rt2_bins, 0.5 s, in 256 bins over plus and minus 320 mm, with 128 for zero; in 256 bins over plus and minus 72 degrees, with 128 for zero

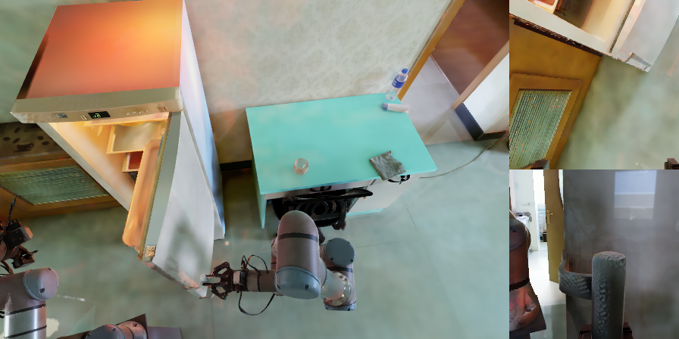R 85 73 189, 38 89 -26, 92 -39 0, 24. L 361 571 424, 46 8 -88, -86 -20 -47, 87. Camera -138 -43 1331, 47 -17 -86, -35 -94 0

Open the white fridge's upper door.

0 127 126 128 128 128 128 254 128 128 128 127 128 129 1
